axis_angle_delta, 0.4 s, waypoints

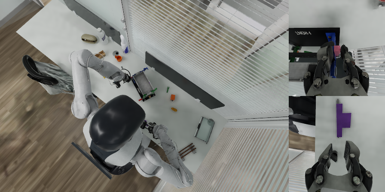R 168 -146 56, -8 36 -93, 98 21 -1, 32. L 399 291 92, 37 -16 -91, 38 92 -1, 16. Camera 139 -96 1312, 17 13 -98, 63 -77 1

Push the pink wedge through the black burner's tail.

right position: 0.0 0.0 0.0; gripper: 3.2
left position: 0.4 -0.2 -0.1; rotation: -0.04 -0.95 -0.32 0.1; gripper: 0.0
